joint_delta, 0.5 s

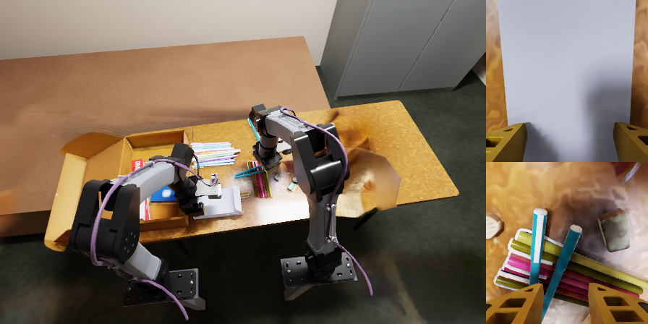R joints 16 116 83 -59 -2 78, 351 -123 51, -4 3 -100, -88 -47 2, 29. L joints -16 93 49 -42 18 73, 245 105 42, -1 -31 -95, -100 1 1, 60. Camera -128 -14 854, 53 -3 -85, -10 -99 -2

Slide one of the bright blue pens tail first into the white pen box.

R453517554444436428501 L500499489511494498501
